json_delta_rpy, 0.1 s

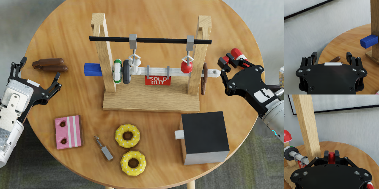R 591 -146 147, 82 57 -5, 57 -82 -8, 12. L 586 251 114, 95 -24 -20, -29 -89 -34, 70. Camera 150 3 877, 45 3 -89, 2 -100 -2

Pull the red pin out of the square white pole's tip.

{"right": {"position": {"x": -1.1, "y": -6.0, "z": -9.3}, "rotation": {"roll": -1.9, "pitch": 7.1, "yaw": -3.7}, "grip": 0.00}}
